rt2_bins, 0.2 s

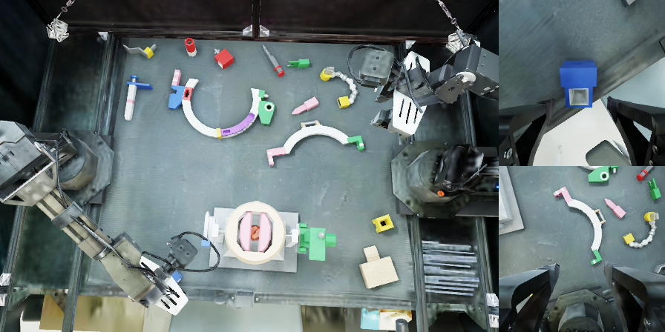R 67 -251 302, 9 32 -94, 96 -28 -1, 45. L -292 199 47, 0 0 -100, -61 -79 0, 58. Camera -254 -10 1008, 27 1 -96, 4 -100 0

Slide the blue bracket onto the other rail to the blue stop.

0 128 128 128 128 128 128 56 128 128 125 128 128 128 0
